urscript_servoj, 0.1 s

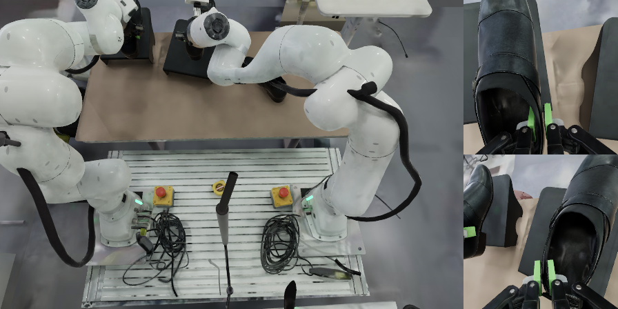R joints 56 17 -13 -106 -30 166 68, 565 133 224, 62 35 -70, 20 -93 -29, 5. L joints 9 -4 -14 -132 -6 161 4, 629 354 184, 52 -6 -85, -6 -100 4, 7. Camera -250 -1 986, 40 -3 -92, -2 -100 2
servoj([0.9720, 0.3031, -0.2339, -1.8450, -0.5309, 2.8909, 1.1871]) # right
rq_move(239) # right
servoj([0.1616, -0.0756, -0.2466, -2.3060, -0.1056, 2.8073, 0.0761]) # left
rq_move(232) # left

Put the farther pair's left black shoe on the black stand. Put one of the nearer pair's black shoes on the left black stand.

servoj([0.9969, 0.4517, -0.2187, -1.6453, -0.5070, 2.8211, 1.2091]) # right
rq_move(255) # right
servoj([0.1801, 0.0004, -0.1789, -2.2140, -0.2054, 2.7850, 0.2619]) # left
rq_move(255) # left
